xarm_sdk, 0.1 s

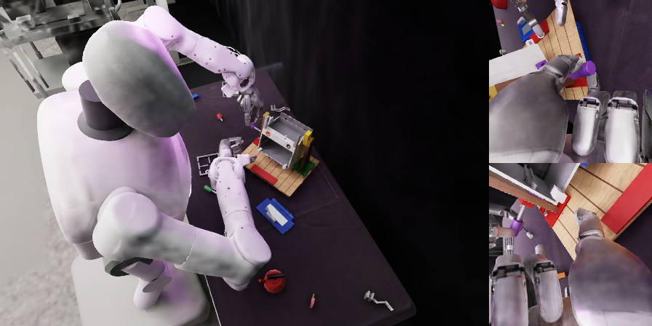R 420 109 89, 93 24 -28, 22 -97 -12, 67, tips -61 -55 199, -58 -135 199, -27 -77 96, -7 -80 91, 11 -88 81. L 471 210 92, -48 -53 -70, 63 35 -70, 14, tips -45 83 190, -45 106 191, -27 77 97, -6 80 92, 12 87 83. Camera 120 -559 1063, 22 52 -83, 92 -40 -1
right.set_servo_cartesian([420.4, 109.3, 88.7, -156.9, -72.4, -9.4])
right.set_gripper_position(610)
right.move_thumb(-60.9, -54.9, 198.8)
right.move_index(-57.5, -135.2, 199.0)
right.move_middle(-27.1, -77.3, 96.5)
right.move_ring(-6.6, -79.9, 91.0)
right.move_little(11.0, -88.0, 81.0)
left.set_servo_cartesian([471.2, 210.0, 92.4, -135.0, 9.6, 128.8])
left.set_gripper_position(124)
left.move_thumb(-44.9, 83.4, 190.2)
left.move_index(-45.2, 106.4, 191.1)
left.move_middle(-27.2, 77.1, 97.2)
left.move_ring(-6.5, 80.5, 92.4)
left.move_little(12.0, 87.3, 83.2)

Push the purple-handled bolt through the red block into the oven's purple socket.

right.set_servo_cartesian([420.3, 109.2, 88.6, -156.8, -72.5, -9.5])
right.set_gripper_position(632)
right.move_thumb(-60.9, -55.1, 198.8)
right.move_index(-57.3, -134.7, 199.0)
right.move_middle(-27.0, -77.2, 96.6)
left.set_servo_cartesian([473.0, 206.7, 91.7, -135.1, 9.6, 128.7])
left.set_gripper_position(0)
left.move_thumb(-44.9, 83.3, 190.2)
left.move_little(12.0, 87.4, 83.1)
